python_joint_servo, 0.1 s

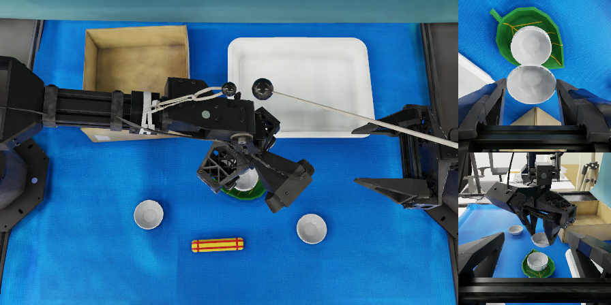R joints 0 -49 82 2 -33 0, 2 -194 218, 2 100 0, 100 -2 -2, 70. L joints 2 26 -9 0 73 46, 22 -9 98, 0 0 -100, -73 68 0, 55. Camera -167 5 798, 28 0 -96, 2 -100 0
right.servo_j([0.007, -0.847, 1.437, 0.034, -0.580, -0.008])
right.gripper.move(0.070)
left.servo_j([0.043, 0.449, -0.166, -0.003, 1.282, 0.796])
left.gripper.move(0.055)

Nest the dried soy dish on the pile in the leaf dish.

right.servo_j([0.008, -0.847, 1.437, 0.035, -0.580, -0.010])
left.servo_j([0.049, 0.447, -0.160, -0.003, 1.279, 0.789])
left.gripper.move(0.014)
